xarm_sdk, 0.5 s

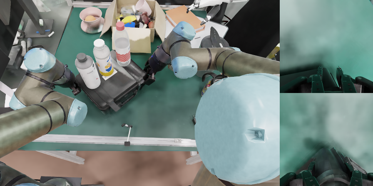R 512 -12 88, -9 46 -88, -99 3 11, 60. L 465 300 85, 29 2 -96, 76 60 24, 30. Camera 71 -8 771, 47 1 -88, 3 -100 0
right.set_servo_cartesian([512.4, -11.6, 88.2, 172.7, 27.2, -94.8])
right.set_gripper_position(583)
left.set_servo_cartesian([465.5, 300.5, 84.6, 165.9, 9.3, 125.9])
left.set_gripper_position(295)

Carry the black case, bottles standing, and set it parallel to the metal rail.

right.set_servo_cartesian([505.9, -12.2, 94.0, 172.8, 27.9, -98.0])
right.set_gripper_position(578)
left.set_servo_cartesian([476.7, 292.0, 86.9, 166.1, 10.5, 122.3])
left.set_gripper_position(287)
